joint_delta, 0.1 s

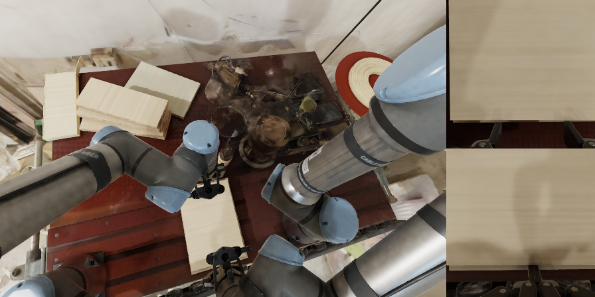R joints 41 -78 -144 -52 84 131, -62 -49 43, 13 0 -99, 0 -100 0, 0. L joints -133 -99 -123 -53 85 137, 210 -45 48, -12 0 -99, 0 100 0, 67. Camera 83 -1 748, 30 -19 -93, -24 -96 12

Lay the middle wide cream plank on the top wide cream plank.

R502501503496500502500 L504503503495500503499
